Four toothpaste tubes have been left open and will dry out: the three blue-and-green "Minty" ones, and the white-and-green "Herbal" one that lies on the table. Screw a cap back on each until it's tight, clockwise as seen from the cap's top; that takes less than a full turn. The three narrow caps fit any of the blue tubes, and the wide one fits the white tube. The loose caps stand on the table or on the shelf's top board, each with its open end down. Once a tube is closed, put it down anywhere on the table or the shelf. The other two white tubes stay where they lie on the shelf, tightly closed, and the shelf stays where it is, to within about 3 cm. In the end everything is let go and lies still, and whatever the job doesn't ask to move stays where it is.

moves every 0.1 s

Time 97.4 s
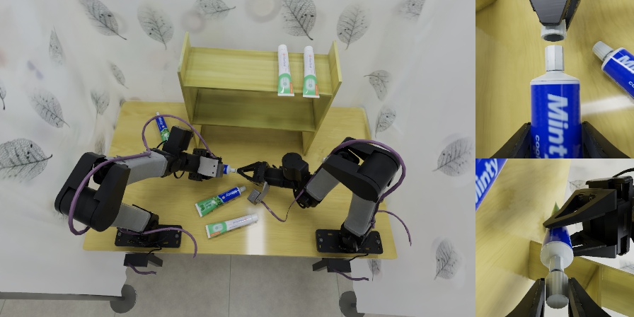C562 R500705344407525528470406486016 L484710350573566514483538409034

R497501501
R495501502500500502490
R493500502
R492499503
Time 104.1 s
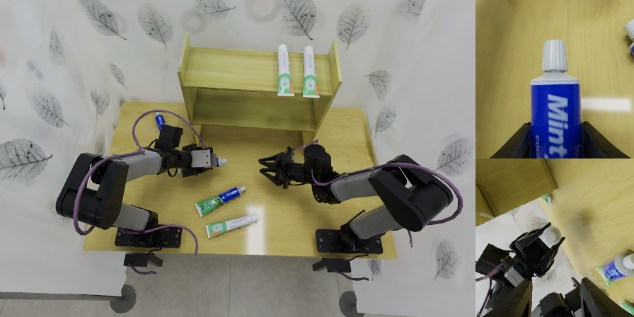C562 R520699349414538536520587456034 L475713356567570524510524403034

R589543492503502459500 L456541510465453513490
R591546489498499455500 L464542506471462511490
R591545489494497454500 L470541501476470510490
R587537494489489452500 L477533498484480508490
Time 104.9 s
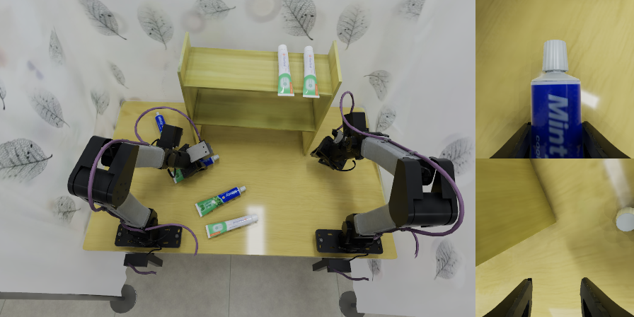C562 R569712364467591525580541457034 L468723360556579526541501409034

R545515502475473462500 L484516493493493507490
R534510497479478468500 L484517491492493507490
R526507493482483474500 L483517490492493507490
R519504487486488481500 L485516490493494507490
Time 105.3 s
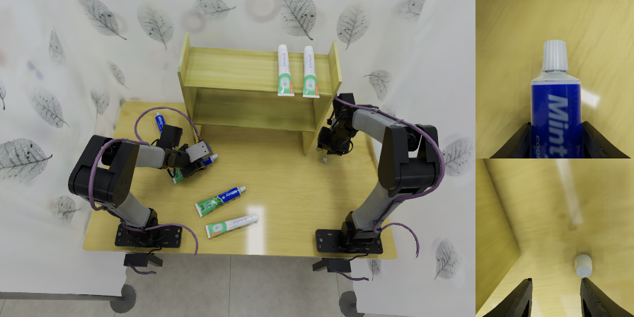C562 R576715371491599508595511471034 L467724361553581527544501410034

R516503486488492486500 L488513490494496505490
R513502485490495491500 L493509492495498504490
R510501486492496494500 L496505495497499502490
R508501487493497496500 L496504495497499502490
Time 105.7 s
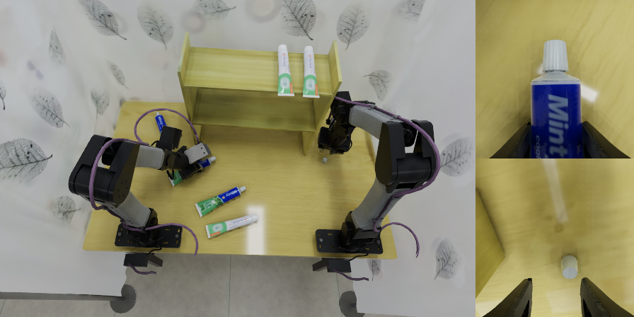C562 R578716370498600504596503474034 L465726360550582526546500411034

R507501487494497497500 L497504495497499502490
R506501488494498497500 L497504495497500502490
R506501488494498497500 L497504496
R505501490495498498500 L498503497
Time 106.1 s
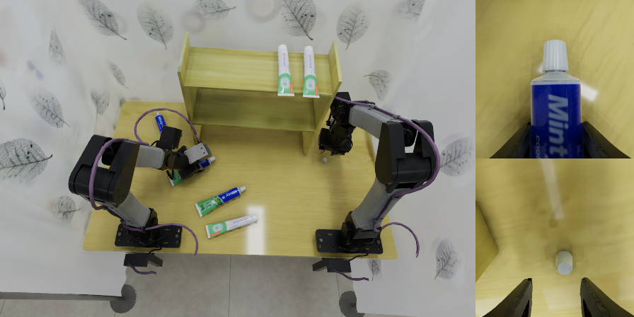C562 R579716369500600501597501475034 L465726360550583526547499412034

R504500493496499499500 L498503497
R502500496 L499503497
L499502497
L499502497
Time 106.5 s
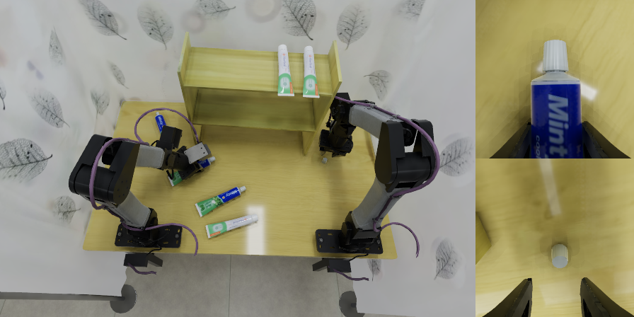C562 R579716367501600498597499476034 L465726359549583525547499412034

L499502497
L499501498
L500501498
L500501498
L500501498
L500501498
L500501498
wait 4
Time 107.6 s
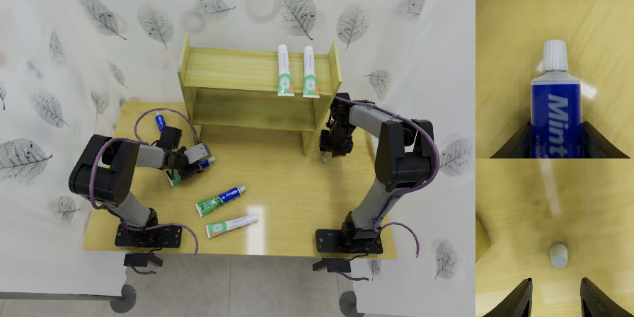C562 R579716367501600498597499476034 L465726359549584525546499411034

L500501498500500500530
L500501499500500500530
L501499501501500499523
L500500500500500500500
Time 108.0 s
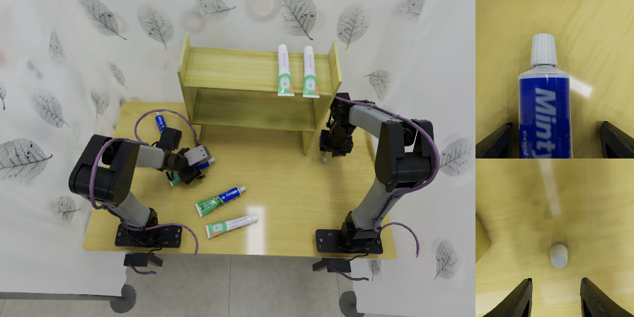C562 R579716367501600498597499476034 L465727357550584522545496411062

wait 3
L498494501
L497488501
L495471502500500500491
L493454505501500500491
L484449513507489494494
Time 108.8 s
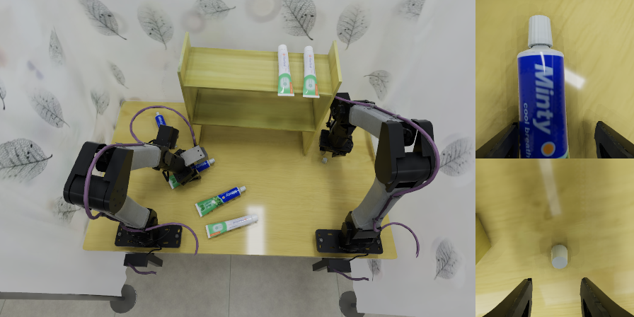C562 R579716367500600499597499476034 L461722354546587517548492413054

L477451520514478488500
L464465527509464487500
L460474536502456487500
L461479558494452492500
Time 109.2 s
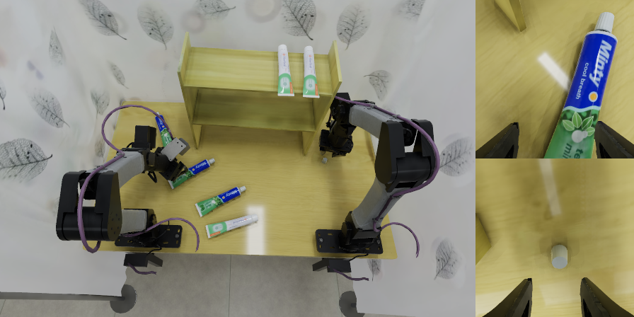C562 R579716367500600499597499476034 L448717356541585533576488436054

L461481573489451497500
L464481587488451503500
L464483589488450508500
L464487582488449510500
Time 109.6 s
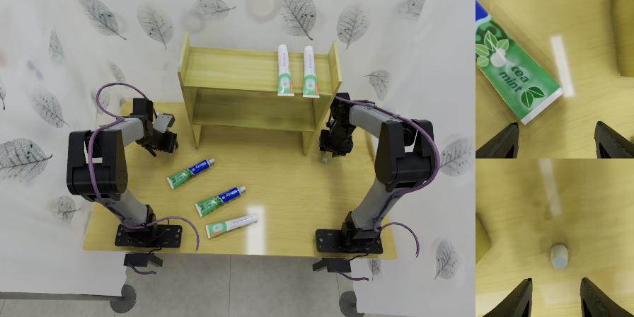C562 R579716367500600499597499476034 L436716378521594529597484482054

L465491576487449511500
L470492564489454510500
L474492556492458509500
L482490539496468507500
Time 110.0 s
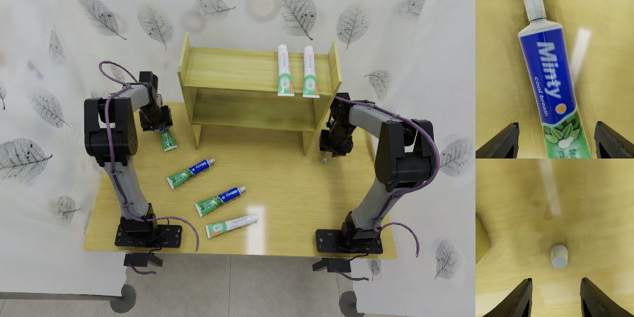C562 R579716367500600499597499476034 L427718397500599517597496526054

L488489529499476506500
L494487519502485503500
L498487516505491502500
L501487516507496501500
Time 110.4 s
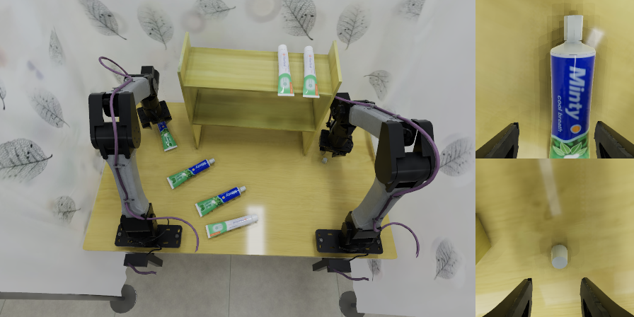C562 R579716367500600499597499476034 L424718399494599510592502540054

L502487519508498501500
L503487520509499500500
L503487521509499500500
L503488520509499500500
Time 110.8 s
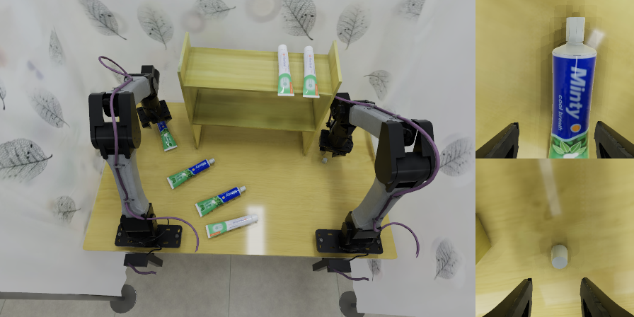C562 R579716367500600499597499476034 L424717399493599511591502542054

L503490517507500500500
L502493512505500500500
L501495507503500500500
L500498503
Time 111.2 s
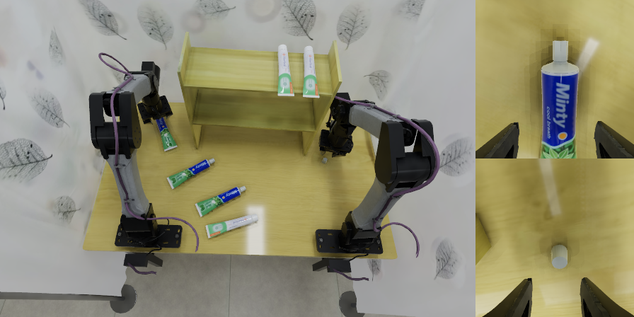C562 R579716367500600499597499476034 L424716403493599516591500542054

hold
hold
hold
R501506499 L500505499501501500500
R502512498 L501510500
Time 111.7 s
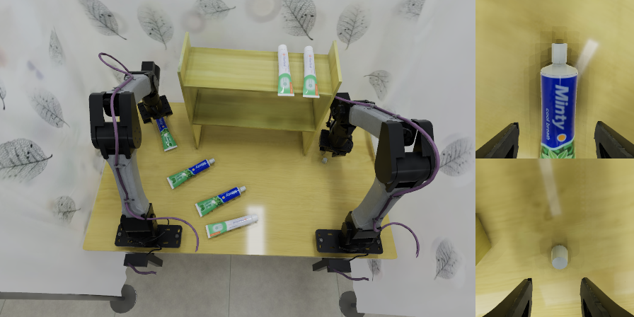C562 R579716368500600499597499476034 L424716404493598517591499542054

R502520498 L501518500501502500500
R502526495 L501524498
R501527494 L501527497
R501524496 L501528498
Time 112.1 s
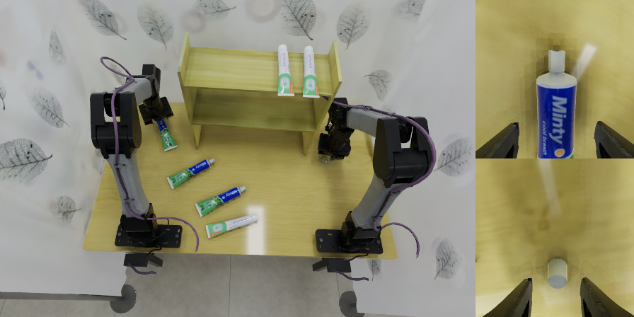C562 R580723367501600498597499476034 L424719405493598520591498542054

R500517498 L501526497498502500500
R500513498 L501522496497502500500
R500508497 L501517494497502500500
R500506495 L501514494497502500500
